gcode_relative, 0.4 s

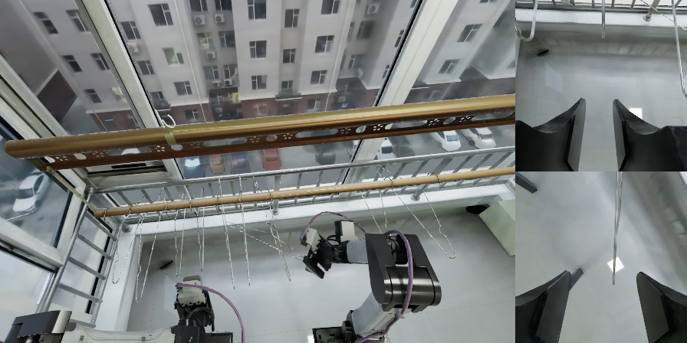R 256 -249 -43, 30 62 -73, 88 -48 -4, 70. L 130 116 77, 87 5 -49, 7 -100 1, 29. Camera -41 -64 859, 63 -1 -78, -5 -100 -3

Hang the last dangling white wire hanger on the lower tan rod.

T1 G91 G1 X0.3 Y-0.1 Z-0.2 A0.1 B-0.1 C-0.3 S71.3
T2 G91 G1 X0.1 Y0.7 Z0.3 A0.0 B-0.2 C0.1 S30.1
